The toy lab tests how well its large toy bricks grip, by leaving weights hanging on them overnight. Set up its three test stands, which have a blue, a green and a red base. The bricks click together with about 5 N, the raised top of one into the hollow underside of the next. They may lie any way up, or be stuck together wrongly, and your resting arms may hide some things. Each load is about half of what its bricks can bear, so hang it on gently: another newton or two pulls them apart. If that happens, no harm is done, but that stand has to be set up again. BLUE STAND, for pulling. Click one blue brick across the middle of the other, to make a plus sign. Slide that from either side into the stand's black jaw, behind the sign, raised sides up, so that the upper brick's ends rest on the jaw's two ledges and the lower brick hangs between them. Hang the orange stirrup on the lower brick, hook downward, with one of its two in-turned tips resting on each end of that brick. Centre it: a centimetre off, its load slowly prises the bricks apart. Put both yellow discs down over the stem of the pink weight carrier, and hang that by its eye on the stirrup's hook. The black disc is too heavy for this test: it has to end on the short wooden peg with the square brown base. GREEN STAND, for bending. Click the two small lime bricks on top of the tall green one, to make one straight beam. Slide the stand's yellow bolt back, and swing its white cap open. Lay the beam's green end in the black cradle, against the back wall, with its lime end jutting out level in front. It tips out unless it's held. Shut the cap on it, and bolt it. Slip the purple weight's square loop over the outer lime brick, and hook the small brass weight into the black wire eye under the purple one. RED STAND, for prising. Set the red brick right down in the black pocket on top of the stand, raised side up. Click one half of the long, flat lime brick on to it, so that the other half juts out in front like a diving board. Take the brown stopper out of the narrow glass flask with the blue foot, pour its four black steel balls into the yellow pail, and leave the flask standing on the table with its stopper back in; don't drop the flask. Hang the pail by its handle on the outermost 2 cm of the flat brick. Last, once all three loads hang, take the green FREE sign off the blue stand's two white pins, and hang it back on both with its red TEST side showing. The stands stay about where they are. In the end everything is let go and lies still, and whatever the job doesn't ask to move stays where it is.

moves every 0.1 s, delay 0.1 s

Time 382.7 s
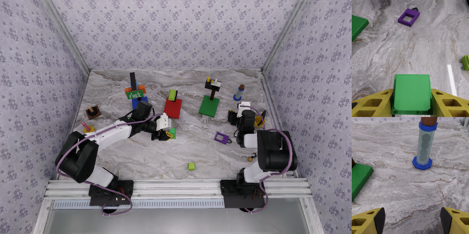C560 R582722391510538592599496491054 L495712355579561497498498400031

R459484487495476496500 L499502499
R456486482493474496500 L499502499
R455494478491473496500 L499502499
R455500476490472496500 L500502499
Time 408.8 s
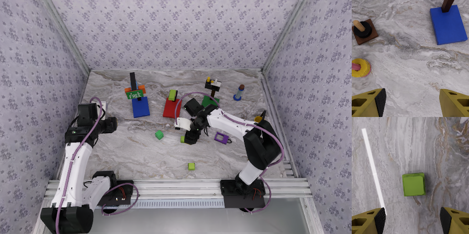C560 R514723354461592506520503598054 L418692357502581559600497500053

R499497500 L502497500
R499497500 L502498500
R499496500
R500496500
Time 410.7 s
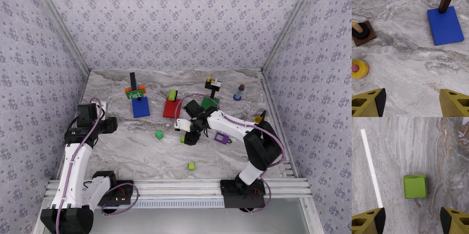C560 R513725353459591507518500598054 L419692357504580560600496499053

R494521506502499498500
R495522505
R496521505
R495522504
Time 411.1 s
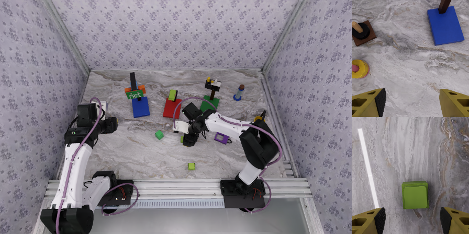C560 R511729354459591509517498599054 L419691357504580560600496499053

R497519503
R497517502
R498517502500500498500
R498519501
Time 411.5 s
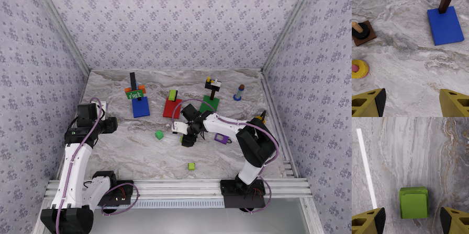C560 R510731355459591509516497599054 L419691357504580560600496499053

R498521501499500497500
R498519502499500497500
R499516502499500497500
R500513501
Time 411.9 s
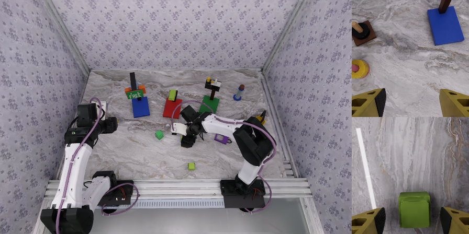C560 R509734355459591509516498599054 L419691357504580560600496499053

R500512501499500497466
R500512501499500497466
R501512501499500497482
R501511501499500497490
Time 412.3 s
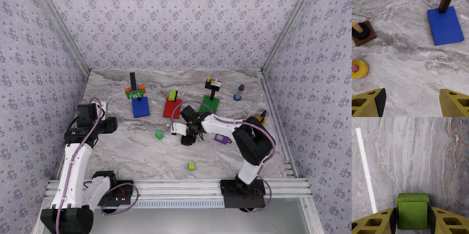C560 R509734355459591509516498599030 L419691357504580560600496499053

R501511501499500497490
R501511501499500497490
R501511501
R501511500
R501511500499501497490
R501511500499501497490
R501511500499500497490
R502511500498500497490
R502511500498500497490
R502511500498501497490
R502511500498501497490
R502511500498501497490
R502511500498500497490
R502511500498500497490
R500501502500500498490
R499492504501500499490
R500487504500501498490
R501482503499501496490
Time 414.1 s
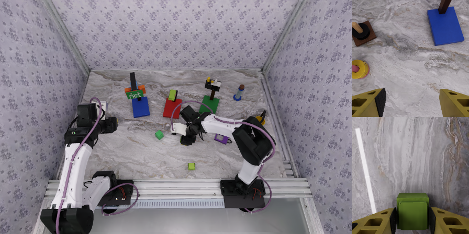C560 R509734356459591510516496599030 L419691357504580560600496499053

R499475502499502496490
R499471498498503496490
R496470495497506497490
R493469494497508497490
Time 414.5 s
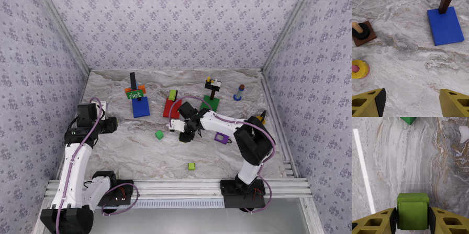C560 R507728357460591511517496599030 L419691357504580560600496499053

R488473492496512496490
R485478491495515494490
R483478490496518494490
R484479491496519494490
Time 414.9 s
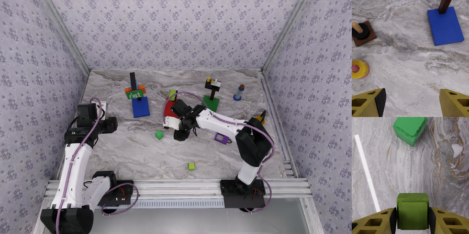C560 R499719355462592513526497596030 L419691357504580560600496499053

R486481494496520495490
R486481497497521496490
R485486502497522496490
R483490505498522496490
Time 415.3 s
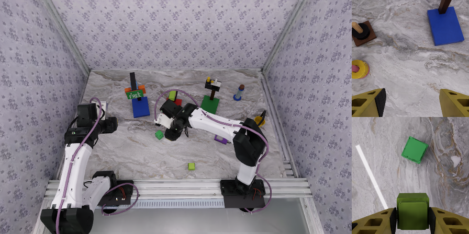C560 R491713354465592518541498591030 L419691357504580560600496499053

R481496510498523497490
R480501514499523498490
R476503519501522501490
R473504522502521503490
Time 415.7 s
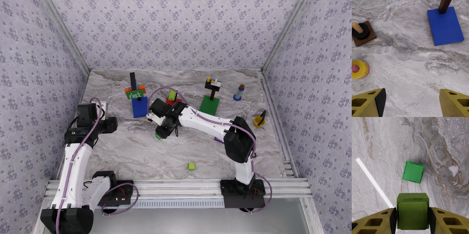C560 R482714357469592523558499581030 L419691357504580560600496499053

R480501517503516503490
R487490513504511504490
R493479509505507505490
R489482510505506506490
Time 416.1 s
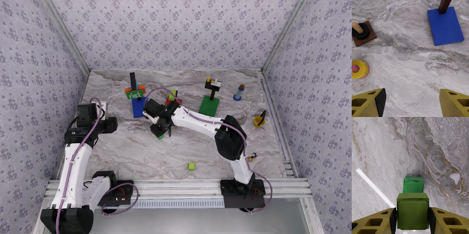C560 R478715359472592526567499574030 L419691357504580560600496499053

R485489511504507506490
R486490510504506506490
R489496509503505504490
R494502507502503502490
